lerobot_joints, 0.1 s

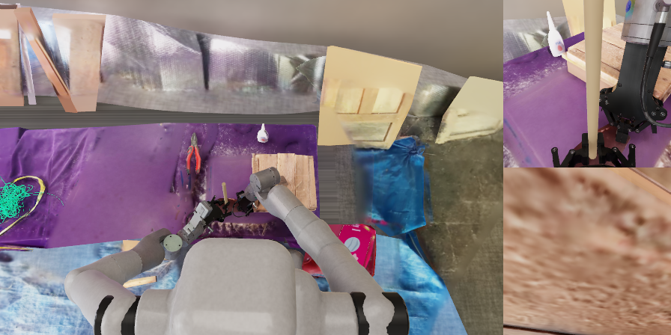R joints 27 -4 -44 -45 131 2 -66, 338 33 10, -15 33 -93, -90 -44 -1, 0. L joints -15 38 81 -66 -41 -31 5, 349 87 42, 66 -65 -38, -70 -72 1, 10. Camera 51 -15 1337, 32 0 -95, -1 -100 -1
{"right_j1.pos": 27.2, "right_j2.pos": -4.0, "right_j3.pos": -43.9, "right_j4.pos": -44.7, "right_j5.pos": 130.5, "right_j6.pos": 2.5, "right_j7.pos": -65.6, "right_grip.pos": 0, "left_j1.pos": -15.0, "left_j2.pos": 37.6, "left_j3.pos": 81.0, "left_j4.pos": -65.9, "left_j5.pos": -41.1, "left_j6.pos": -31.4, "left_j7.pos": 5.4, "left_grip.pos": 15}

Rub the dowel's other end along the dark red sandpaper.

{"right_j1.pos": 27.0, "right_j2.pos": -3.9, "right_j3.pos": -44.0, "right_j4.pos": -44.7, "right_j5.pos": 130.5, "right_j6.pos": 2.2, "right_j7.pos": -65.8, "right_grip.pos": 0, "left_j1.pos": -14.8, "left_j2.pos": 36.4, "left_j3.pos": 81.6, "left_j4.pos": -66.6, "left_j5.pos": -40.0, "left_j6.pos": -30.4, "left_j7.pos": 6.8, "left_grip.pos": 0}
